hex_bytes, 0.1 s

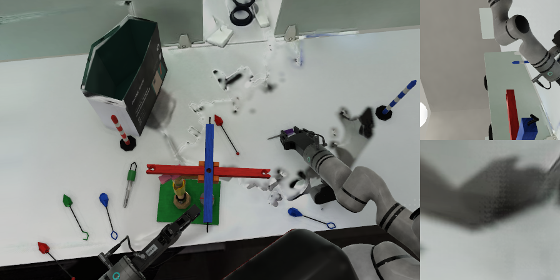R 223 990 400, -23 70 68, -95 -1 -31, 34. L -34 723 128, 72 4 69, -7 100 1, 28. Camera 1017, 0 93 36, 100 0 0

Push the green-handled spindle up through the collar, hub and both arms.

7D47FA7718078077FF77D8008008008008008008D1
